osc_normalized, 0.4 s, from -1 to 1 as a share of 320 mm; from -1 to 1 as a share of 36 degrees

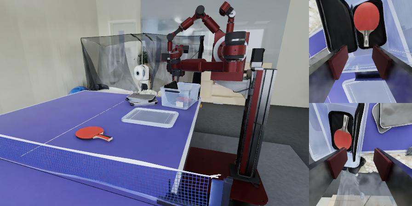R 484 -406 334, -1 -1 -100, 100 -7 0, 48. L 384 -234 246, 7 -35 -93, -91 37 -21, 42. Camera 89 1238 482, 31 -91 -29, -95 -32 0

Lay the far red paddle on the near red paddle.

[0.000, 0.000, 0.000, 0.000, 0.000, 0.000, 0.00, 0.022, 0.030, 0.057, -0.001, -0.002, 0.001, 0.10]
